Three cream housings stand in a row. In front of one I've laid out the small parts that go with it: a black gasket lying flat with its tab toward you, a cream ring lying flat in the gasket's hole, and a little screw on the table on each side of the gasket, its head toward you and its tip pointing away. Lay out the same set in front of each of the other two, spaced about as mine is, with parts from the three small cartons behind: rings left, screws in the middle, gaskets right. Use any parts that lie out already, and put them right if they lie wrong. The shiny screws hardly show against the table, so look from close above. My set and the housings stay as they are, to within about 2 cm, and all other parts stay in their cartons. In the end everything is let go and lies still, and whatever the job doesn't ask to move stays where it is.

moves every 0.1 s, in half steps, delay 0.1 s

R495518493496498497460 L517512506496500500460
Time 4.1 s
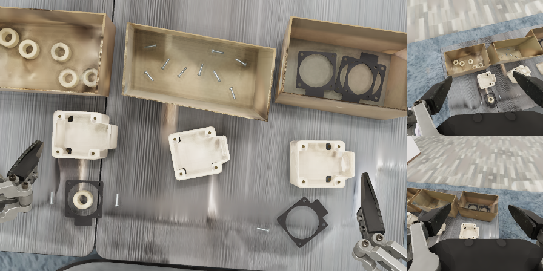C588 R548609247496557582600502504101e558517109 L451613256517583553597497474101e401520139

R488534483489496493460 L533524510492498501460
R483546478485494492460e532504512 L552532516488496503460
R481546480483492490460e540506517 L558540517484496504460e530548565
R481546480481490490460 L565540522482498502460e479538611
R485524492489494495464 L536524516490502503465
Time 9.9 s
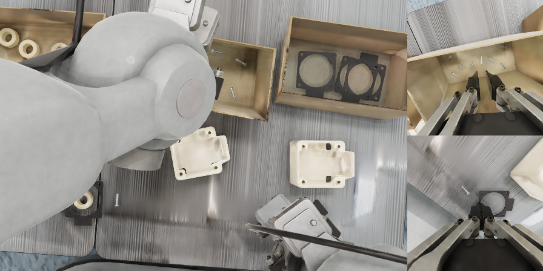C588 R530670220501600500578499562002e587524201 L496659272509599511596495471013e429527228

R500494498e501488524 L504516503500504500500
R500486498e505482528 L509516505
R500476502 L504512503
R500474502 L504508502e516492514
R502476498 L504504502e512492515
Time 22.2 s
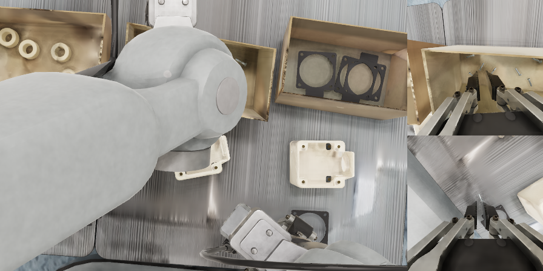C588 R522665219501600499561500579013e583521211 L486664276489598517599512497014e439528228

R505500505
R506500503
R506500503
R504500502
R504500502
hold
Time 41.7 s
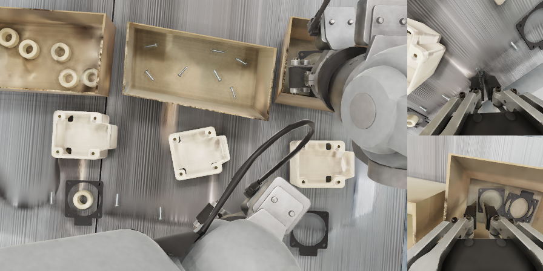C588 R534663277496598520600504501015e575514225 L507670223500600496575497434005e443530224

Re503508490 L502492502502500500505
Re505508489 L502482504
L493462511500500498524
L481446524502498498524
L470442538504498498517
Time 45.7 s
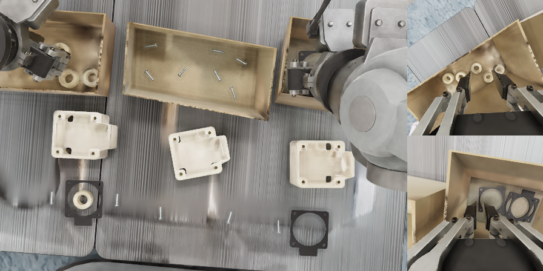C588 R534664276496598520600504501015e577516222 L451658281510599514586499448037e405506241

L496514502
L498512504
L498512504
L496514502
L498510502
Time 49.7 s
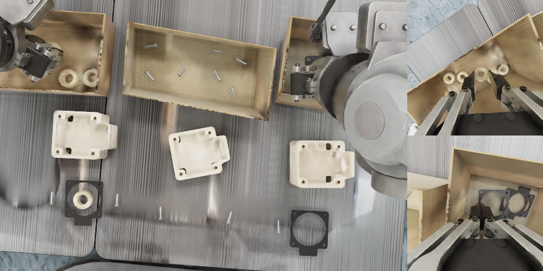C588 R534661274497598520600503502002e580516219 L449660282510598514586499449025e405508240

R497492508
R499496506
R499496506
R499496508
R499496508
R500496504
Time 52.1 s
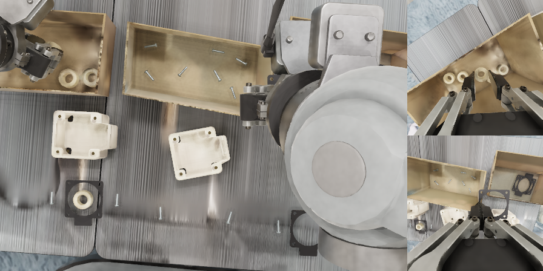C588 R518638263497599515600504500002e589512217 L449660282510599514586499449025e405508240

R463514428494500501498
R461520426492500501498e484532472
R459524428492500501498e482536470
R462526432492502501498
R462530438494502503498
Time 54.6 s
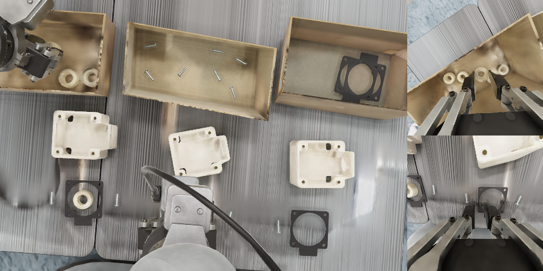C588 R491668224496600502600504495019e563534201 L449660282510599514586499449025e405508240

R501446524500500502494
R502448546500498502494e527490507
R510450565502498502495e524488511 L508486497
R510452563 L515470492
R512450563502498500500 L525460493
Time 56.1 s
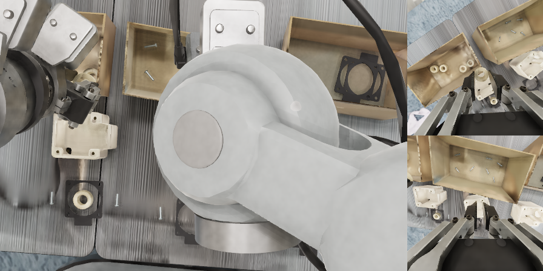C588 R500639260495600504600505504013e576522215 L466639267509599515586500449025e397501240

R516508548 L537506453
R511522525 L531512456
R506536515502496500500e478494521 L530520452
R510544517e475494523 L540526433
R514530516 L528518452e514530480
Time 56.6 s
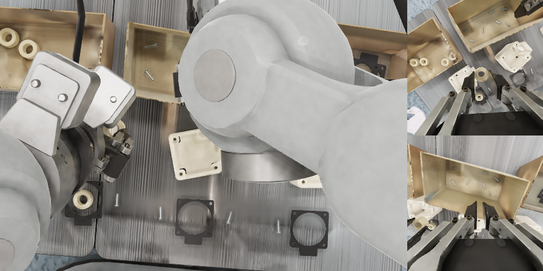C588 R503645269495600506600505507013e572521219 L474643254509598514586499450025e400508237

R510524513 L527520456e513532476
R503524510 L531526454
R503528506502498500500 L539532441
R504522500 L525524459
R503520496e487498510 L524528463
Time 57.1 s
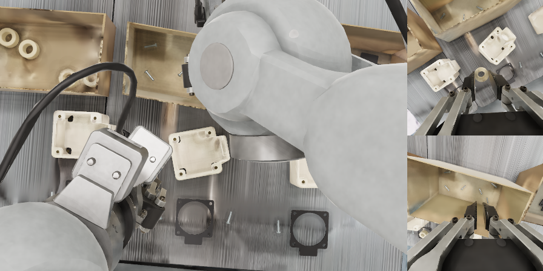C588 R505651272495600507600504508013e568521221 L482649241510599514586498449025e405516232

R500518500e483496512 L530536464
R500516504 L540542449
R500510504 L524530465
R500510502500498500500 L521534473
R498512500 L529546476
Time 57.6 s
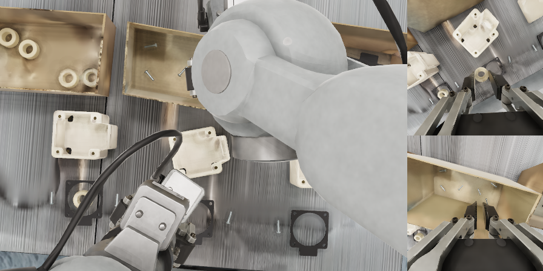C588 R505655272495600507600504508013e566520222 L489656232510599514586498449025e413523227

R500512500 L540554465e550542460
R500514498 L531552472e543538458
R500516496 L522550479
R500518496 L511534493
R500518496 L502520502
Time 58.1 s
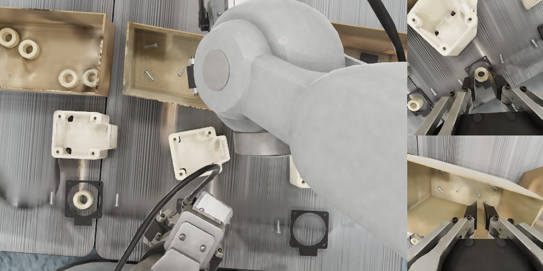C588 R505657273495600507600504509013e563521222 L496668225510599513586498449025e423531220

R500516496 L498510504
R502516496 L502504502
R500516496 L504500502502500500514
R500518496500498498500 L504500502502500500511e497504488
R500518496 L502490500500500500508e489502489
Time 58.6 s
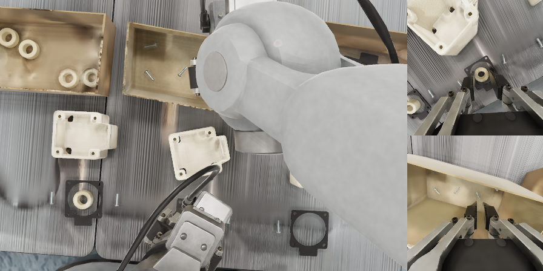C588 R506661273496600507600504509013e560522222 L496669225510598514586499449030e425531219

R499516494 L498484498
R502510496 L508468501498496500500
R500506496 L520456500494492501500
R495504495 L540456499490484501478
R497502494 L545466503488480503478
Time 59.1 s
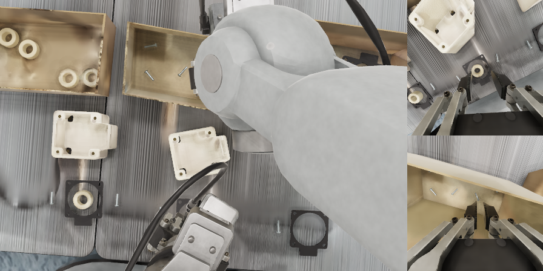C588 R506663273496600508600503509013e557523222 L497664224508599512588499452035e422531219

R497502494e499494506 L538476501492486503484
R497502494e499494506 L529496503492488503495e526514481
L522512499493488505500e532516478
R496498502 L520516500495488505500
R496498500 L514514500494492503500
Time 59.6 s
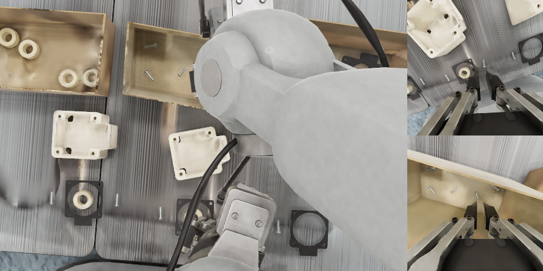C588 R506663272496600507599503510013e557522223 L506661223503600503594498465013e429533217

L506510503496494502500
L504510503
L504510500498496502500
L502512500
L504512502
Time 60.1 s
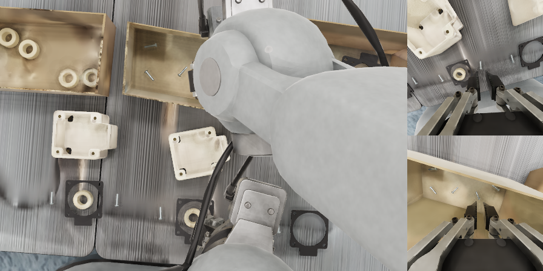C588 R506663272496600507599503510013e557522223 L508664223501600500595499470013e434535215

L504512500498498500500
L502508500
Le503504490
Le501504490
hold
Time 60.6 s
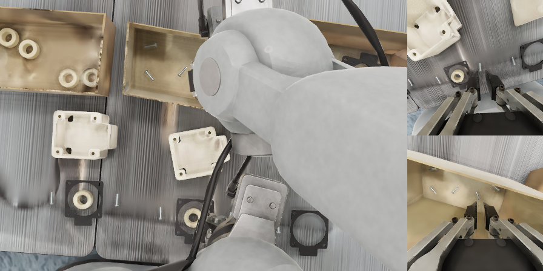C588 R506663272496600507599503510013e557522223 L508665223501600499596499471013e436535214

hold
hold
R498512502504500502500 L498512500
R497524506510500503500 L496522498
R504530500506500499500 L496524497
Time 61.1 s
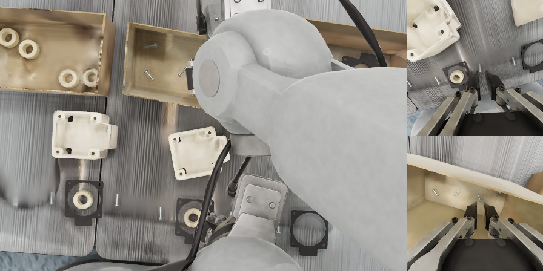C588 R505664274494599510599505510013e556523223 L509667223501600499596499471013e437535214

R507528493 L496522498
R506516499 L500514500
R510512497 L498510500
R509510495 L500506500
R507508493
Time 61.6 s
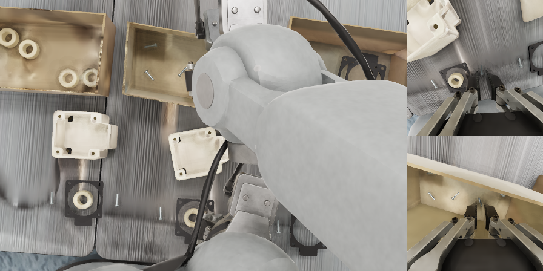C588 R504668274495599512599504510013e552524221 L508671222501600499596499471012e440536213

R505504495500500498492 L500502500502498502493
R503504496500500498492 L500502500502498502493
R505496493500500500495 L498498500500498500500
R503490494 L498494500500494500500
R505462495 L500496500500480500500e493508479
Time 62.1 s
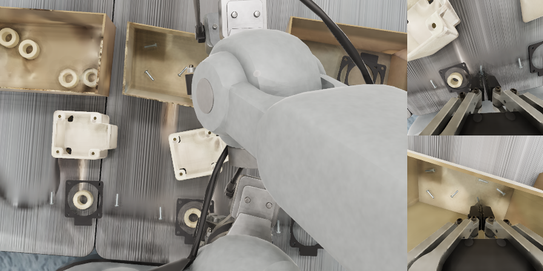C588 R505668273495599512599504510003e553524221 L508671223500600500596500472004e440536212

R502434498 L504498498500470500500
R496448502e554490497 L503498496500478500507
R488478501e517502492 L504500498500480500500
R494496497 L504502500500474498500
R506502497 L504502498498482500500
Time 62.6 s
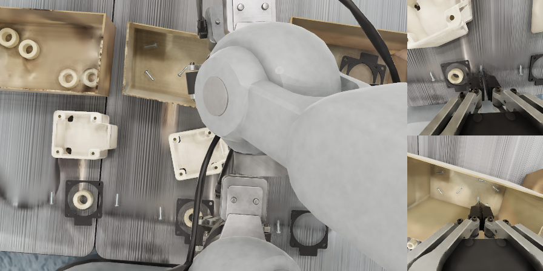C588 R505659273494599512599504510003e563522221 L508670223500600501599500489004e439538208

R506500501
R504500502 L502498500500500500514
L500498500500500500508
L500490500500500500505
L502482500
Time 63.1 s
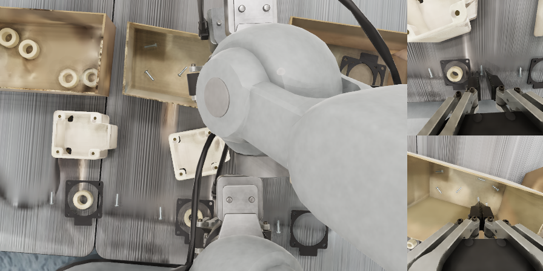C588 R505659272495599512599504510003e564522221 L508670222500600500600500496012e439538207

L487464508502498500525
L472452516502496500525
L458450523502494500518
L457450527504494498505
L455454528
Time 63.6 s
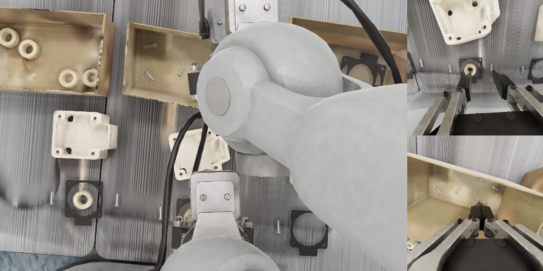C588 R506659273495599512599504510003e564522221 L501662225499600501600501499037e428536208

L453460530502494500500
L452462536502494500500
L450464538504494500500
L449466544504492502500e451484496
L455468548504492500500e459486495
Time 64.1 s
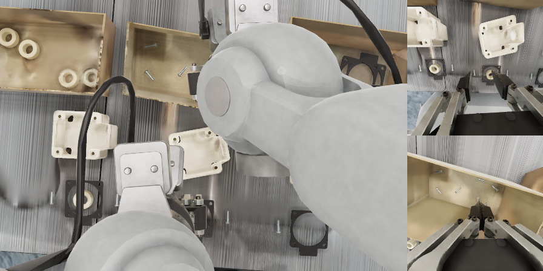C588 R506659272495599512599504510003e564522221 L487653233499600503600501504037e413532210

L458470549504492500500
L458472553504492502500
L463470559504490502500
L465470563506490499500
L465472563506492499500
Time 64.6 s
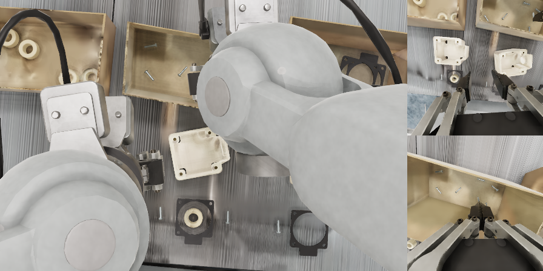C588 R506659272495599512599504510003e564522221 L477646246498600506599501512037e405528211

L467474564504492500500
L470474566504490500500
L464480567506490501500e488492503
L456490566506490501500e490494501
L453494560504490502500
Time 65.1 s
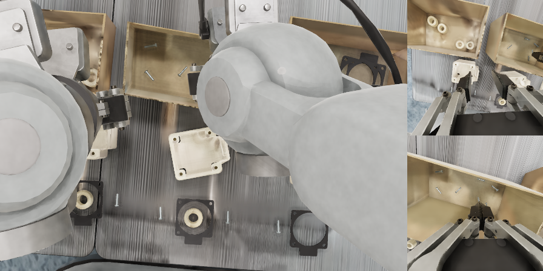C588 R506659272495599512599504510002e564522221 L469641261498599510598500519037e401525214

L446506555504490502500
L446516553504490502500
L439524546504490502500
L443532541504492502500
L442542535504492503500
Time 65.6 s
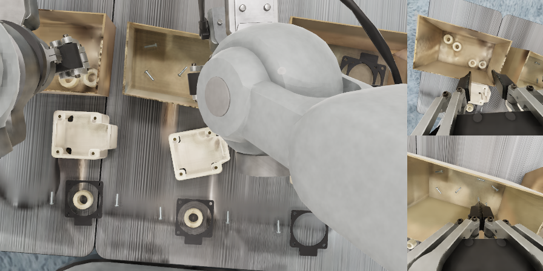C588 R506659272495599512599504510002e564522221 L457644274497599514596499527037e399523215

L443546529502492504500
L453544524502494502500
L460538521
L467534514502496502500e515512494
L475528509e513512492
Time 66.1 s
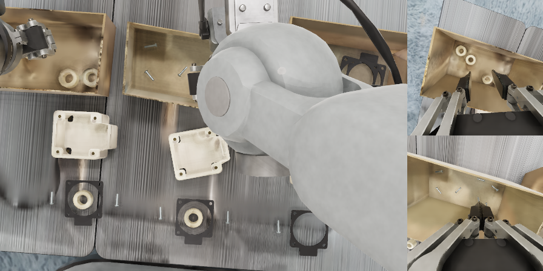C588 R506659272495599512599504510002e564522221 L445655280495599516595499532037e401524216

L480524502
L482518504
L487514506500498500500
L493510507
L493508505
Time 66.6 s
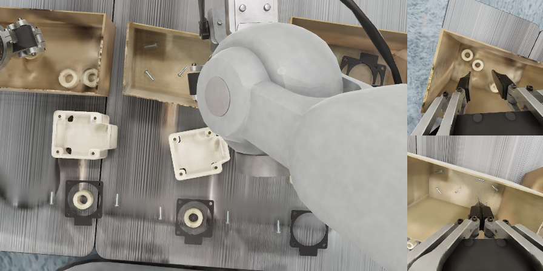C588 R506659272495599512599504510002e564522221 L441660281495599516594499533037e403525215

L493508507
L493508505
L493508505
L496506502
hold
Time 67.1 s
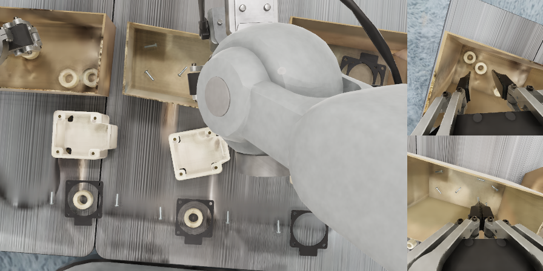C588 R506659272495599512599504510002e563522221 L439662282495599516594499534037e404526216

hold
L502498502
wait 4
R498524502 L504514503502498500500
R497548504 L505526505
R498546502 L498532504
R504534502 L489528505
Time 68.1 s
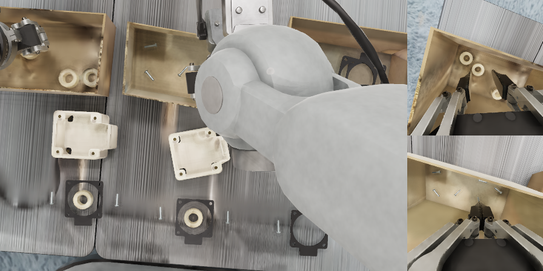C588 R505665273494599512599505510002e558524220 L441665283496598517594498534037e408527216

R504518503 L488518503
R500510498 L490512501
R496504498 L494506501
R494502499 L496502500
R494502499500500500511 L498500500500500500478
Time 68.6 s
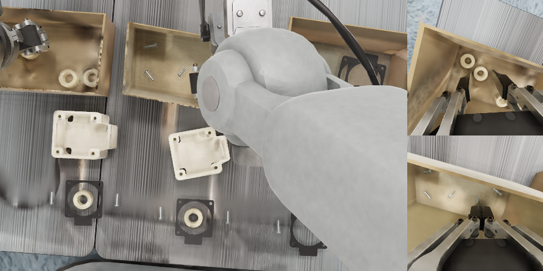C588 R506668274495599512600504509002e553525220 L439669283495598517594499534037e411528218

R496500498500500500511 L498500500500500500478
R496494497500500500508 L498494498500500500484
R496488497 L500488498500500500491
R496484498 L500478496500500500491
R497482504 L501476494500498500491
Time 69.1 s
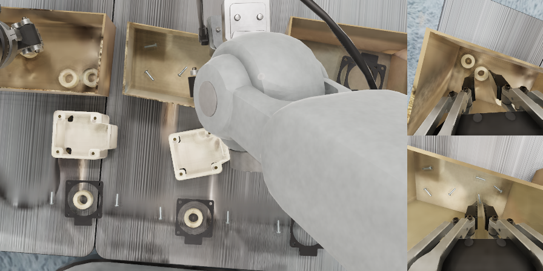C588 R506668272496599511600503509012e554525220 L439667283495598517594499534025e410527217

R497484504 L501476494
R495486505 L503480496
R495488505 L502484498
R497490506 L502486498
R499490506 L500488496
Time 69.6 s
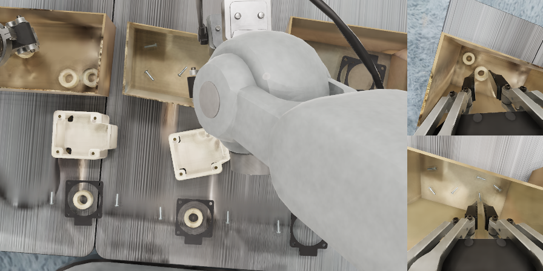C588 R505665272496599511600503509012e558524220 L440662283494598517594499534025e405526216

R499490506 L498488496
R497490504 L498488496
R497492504 L500492498
R499496506
R499496506
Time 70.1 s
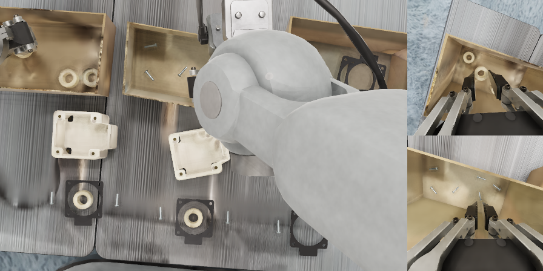C588 R506664272496599511600503509012e559524220 L440660282495598517594499534025e403525215

R499496506
R498498504
hold
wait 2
R502512500494508501500
R504524500490516499500
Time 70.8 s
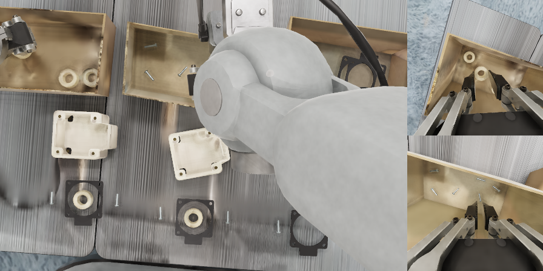C588 R506664273495599511600504508012e558524220 L440660282495598517594499534025e403525215

R504526500494512499500
R502524496
R505518493
R501512494
R501508494
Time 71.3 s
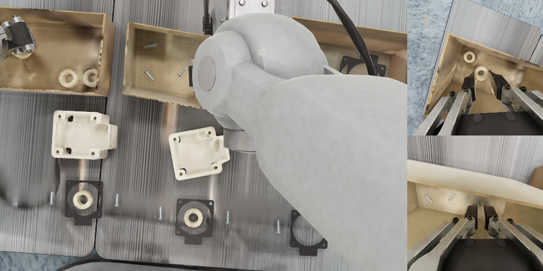C588 R506668274496600508600504501012e551525220 L440660282495598517594499534025e403525215

R499506494
R499504492498498500493
R497504492498498500493
R499496494
R499490494
